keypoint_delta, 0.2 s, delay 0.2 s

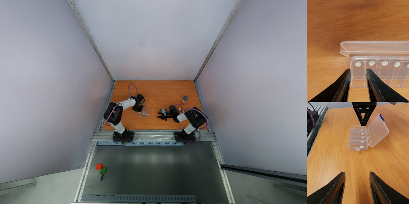R 51 907 364, -90 42 15, 17 2 98, 36. L -164 921 423, 2 100 4, 98 -1 -17, 25. Camera 967, 0 86 50, 100 0 0

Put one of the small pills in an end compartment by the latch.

R500500500499500495500500504 L435491504494499520503500498
